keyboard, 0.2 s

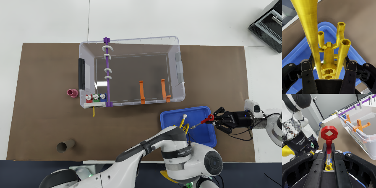R 328 640 -45, -98 19 -6, 3 44 90, 12. L 205 767 -189, -7 99 -10, -82 0 58, 57. Camera 891, 1 99 13, 100 -1 0

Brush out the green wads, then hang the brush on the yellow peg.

R> a1 r6 w9 k3 e3 l3 x12 L> a13 r39 w8 k4 q9 j2 x41
